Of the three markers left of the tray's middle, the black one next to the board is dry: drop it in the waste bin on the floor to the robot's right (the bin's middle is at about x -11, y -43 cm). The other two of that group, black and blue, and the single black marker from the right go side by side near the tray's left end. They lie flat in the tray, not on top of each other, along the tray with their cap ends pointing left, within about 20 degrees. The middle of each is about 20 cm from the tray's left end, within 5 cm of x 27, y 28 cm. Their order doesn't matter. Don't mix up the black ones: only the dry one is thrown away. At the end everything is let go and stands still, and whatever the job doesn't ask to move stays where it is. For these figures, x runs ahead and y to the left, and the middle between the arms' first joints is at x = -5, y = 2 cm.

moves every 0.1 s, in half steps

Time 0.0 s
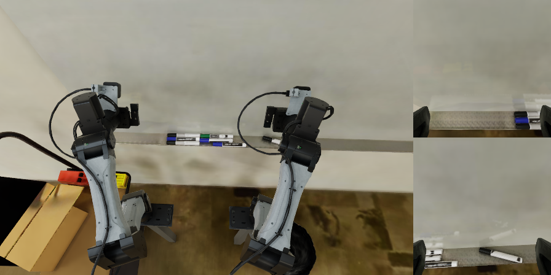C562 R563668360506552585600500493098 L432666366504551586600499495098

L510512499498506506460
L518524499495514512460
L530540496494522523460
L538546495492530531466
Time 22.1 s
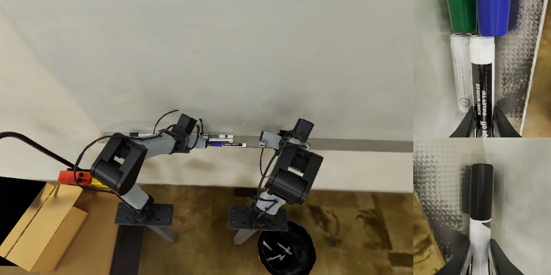C562 R574742370496583555521447582017 L477742373506586550497550414016

R507444508515500491500 L498448504514498493500
R507434510519500489500 L496440504516498493500
R502432506517500489500 L494440498516498493500
R500436502515500491500 L491450491510500495500
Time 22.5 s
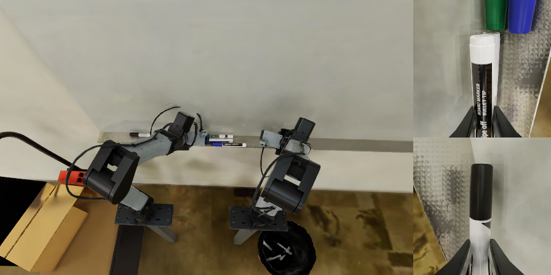C562 R574736369498582558520444580017 L477735374509583555500556417016

R472444502506500498500 L461466485498500502500
R444448506500498502500 L433478485489500509500
R451450515502500500500 L445482490490502507500
R454444527508504497500 L451478493496506502500
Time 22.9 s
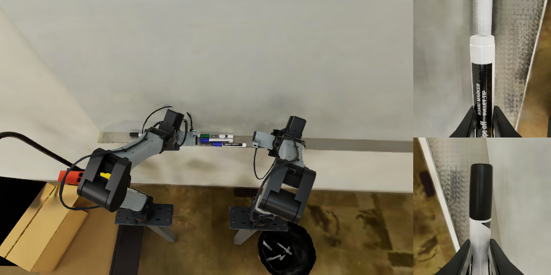C562 R564735366494586551519451585017 L466733372502586550500550414016

R446442532510506497500 L448476496498508500500
R434442531510506497500 L433476493496508500500
R432446531514508497500 L431484487496510500500
R432450533516510497500 L433490485498512498500
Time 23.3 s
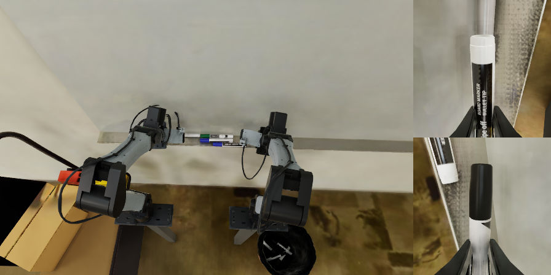C562 R553733367493587548517454587017 L454731372500588548502548412016

R430454529516510499500 L435494483500514498500
R430458527516512499500 L436504474496514498500
R428458527516512499500 L438510470494516498500
R428456529518512501500 L442510470494516498500
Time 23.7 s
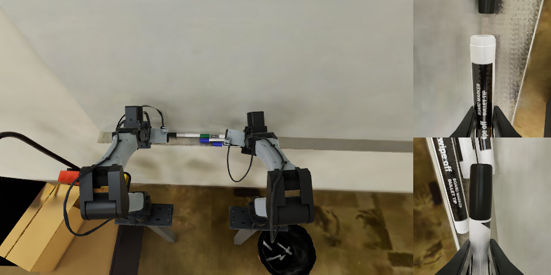C562 R538733367494588547515454587017 L437730372500588548503548412016

R426456533518512501500 L469520482496516498500
R422456537518512501500 L495530492498516498500
R420458538516512503500 L510540499498514496500
R420458536516512505500 L512544495494510494500
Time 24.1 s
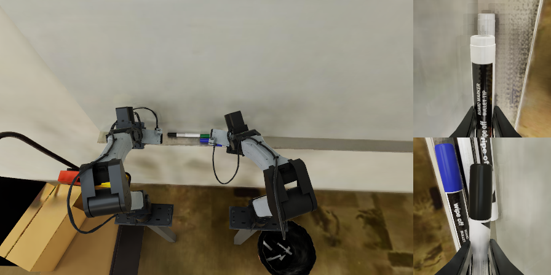C562 R526733368495588548514453587017 L433732373501587549499549413016

R424458535516512505500 L512540493494506494500
R432460531516512505500 L514532493494504496500
R444462528516512505500 L513526491496504496500
R452462527514510505500 L513524489496504496500
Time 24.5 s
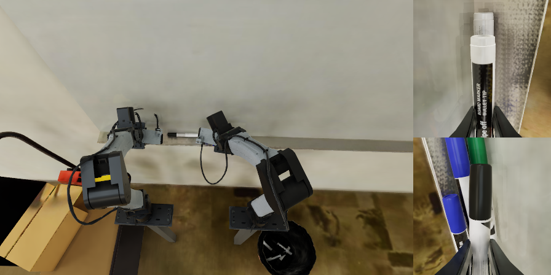C562 R514732369497587549516452586017 L433736375502587549498549413016

R460462527514508505500 L513522489496504496500
R464462527514506505500 L515522487494504496500
R468462524513506507500 L515520487494504496500
R468462524513504507500 L515518489496504496500
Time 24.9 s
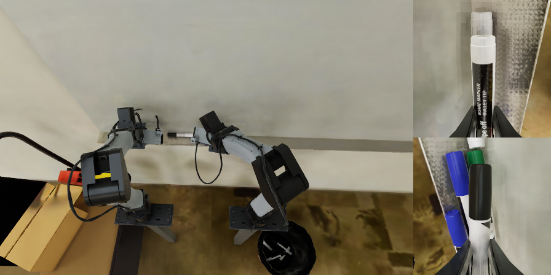C562 R510732370499587550517451586017 L433737375502588548498548412016

R468462524513504507500 L513516489498504496500
R473462522512502505500 L515520491496504496500
R481464521512502505500 L515524491496504496500
R485462521512502505500 L515524491496504496500
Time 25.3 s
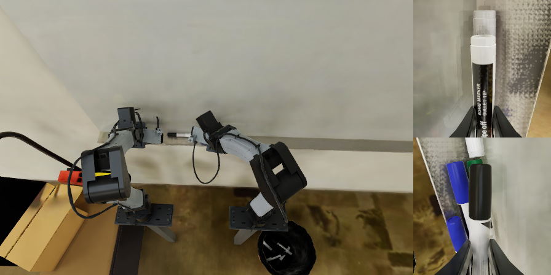C562 R509732370499587550518451585016 L433738377502587549498549413016

R485464521513502507500 L515522487494504496500
R483464521513500507500 L515522481492502497500
R483464521513500507500 L515520481492502497500
R485466519512500505500 L515520481492502497500
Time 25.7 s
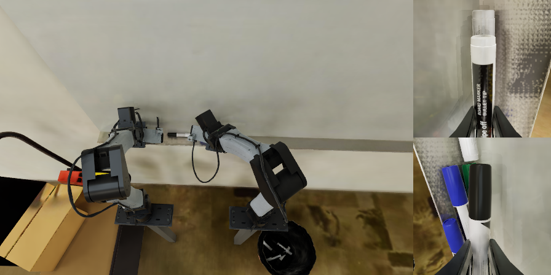C562 R508730371499586551518450585016 L433738377502587550498550413016

R491474513508500505500 L515520481492504497500
R495480508506500504500 L513520481492502497500
R496484506506500504500 L511518481492502499500
R496488506 L509514485494502498500
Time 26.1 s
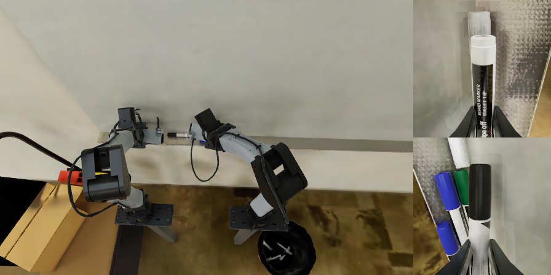C562 R507728373497584554519447583016 L433739377503587549498549413016

R500494502 L509514485
L509514485
L509514485
L509514485
L509514485
L509514485
L509514485
L509512487
L504496496502500500500
L498480506508500501500
L499468508510500501500
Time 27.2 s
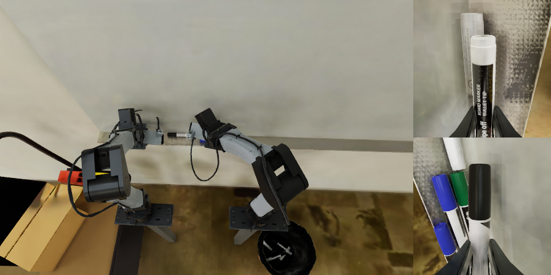C562 R507727373497584555519447582016 L433739376503588548498548412016

L499452514516500503500
L498454506512500501500
L500464498508500501500
L501478492504500500500
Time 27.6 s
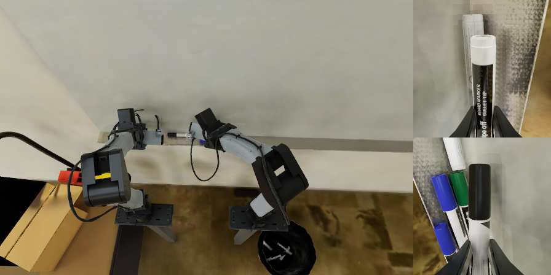C562 R507727373497584555519447582016 L433738375503588548498548412016

L502480494504500500500
L501482492502500500500
L502480494
L502480496504502500500
